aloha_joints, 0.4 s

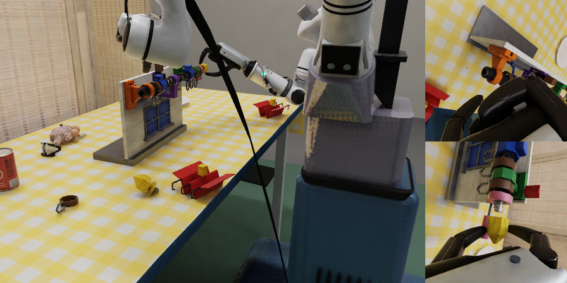R joints 27 -110 8 -52 89 -101 173, 430 -189 194, 71 51 -49, 48 15 86, 27, tips -7 75 133, -6 125 140, -14 89 85, -32 88 81, -51 93 79. L joints -58 -61 24 -86 -87 -90 -179, 406 179 262, 19 -46 -87, 45 -75 49, 33, tips 13 68 134, 15 123 141, 20 86 84, 37 87 77, 55 94 72. Camera -49 878 391, 36 -86 -35, -92 -39 0
[-1.018, -1.061, 0.424, -1.505, -1.512, -1.569, -3.122, 0.31, 0.013, 0.068, 0.134, 0.015, 0.123, 0.141, 0.020, 0.086, 0.084, 0.037, 0.087, 0.077, 0.055, 0.094, 0.072, 0.474, -1.924, 0.132, -0.901, 1.548, -1.765, 3.012, 0.26, -0.007, 0.075, 0.133, -0.006, 0.125, 0.140, -0.014, 0.089, 0.085, -0.032, 0.088, 0.081, -0.051, 0.093, 0.079]

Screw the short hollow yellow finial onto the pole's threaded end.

[-0.956, -1.126, 0.393, -1.502, -1.618, -1.552, -3.322, 0.34, 0.013, 0.068, 0.134, 0.015, 0.123, 0.141, 0.020, 0.086, 0.084, 0.037, 0.087, 0.077, 0.056, 0.094, 0.073, 0.474, -1.924, 0.132, -0.901, 1.548, -1.765, 3.012, 0.00, -0.007, 0.075, 0.133, -0.006, 0.125, 0.140, -0.014, 0.089, 0.085, -0.032, 0.088, 0.081, -0.051, 0.093, 0.079]
